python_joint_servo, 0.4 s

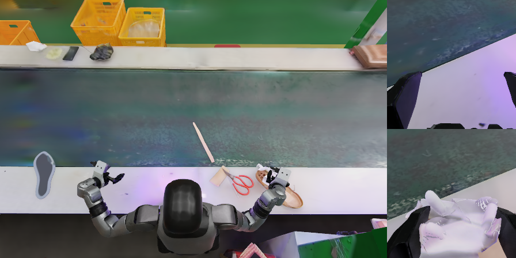R joints -8 -35 -60 -23 -1 83 41, 216 -434 129, 76 -36 -54, -44 -90 -1, 60. L joints 4 58 51 1 -13 44 -83, 228 342 135, 69 -41 -59, -47 -88 7, 81. Camera -145 -22 1052, 56 -1 -83, 0 -100 1
right.servo_j([-0.141, -0.612, -1.041, -0.408, -0.013, 1.446, 0.724])
right.gripper.move(0.060)
left.servo_j([0.072, 1.020, 0.888, 0.016, -0.235, 0.775, -1.440])
left.gripper.move(0.081)

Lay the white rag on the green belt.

right.servo_j([-0.190, -0.604, -1.003, -0.417, -0.024, 1.467, 0.683])
right.gripper.move(0.020)
